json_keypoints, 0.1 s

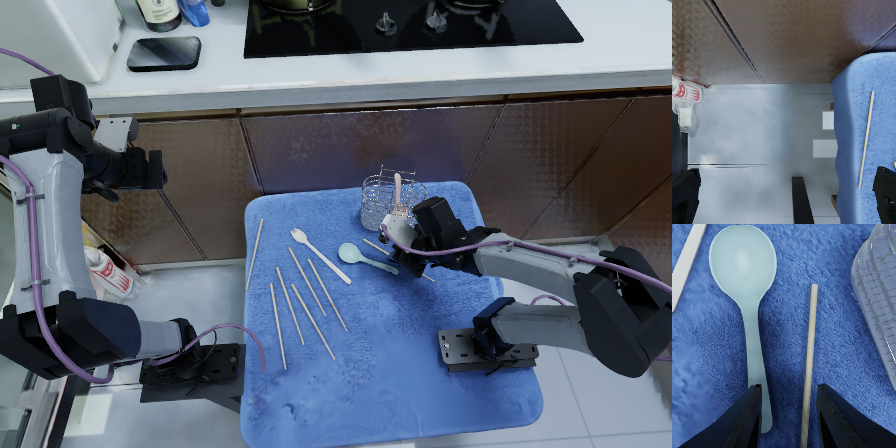R 210 -138 59, 38 47 -80, 84 -54 7, 28. L 274 357 296, 45 1 -89, 1 -100 -1, 90. Camera -186 10 840, 53 -2 -85, -6 -100 -1
{"right": {"points": [165.4, -194.8, 154.5, 190.4, -125.4, 56.8, 230.6, -151.4, 60.4]}, "left": {"points": [219.4, 355.9, 403.3, 274.4, 302.3, 296.1, 273.1, 411.9, 296.6]}}

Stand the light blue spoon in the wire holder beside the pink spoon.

{"right": {"points": [162.7, -189.3, 139.5, 176.2, -120.3, 39.2, 219.8, -141.4, 42.4]}}
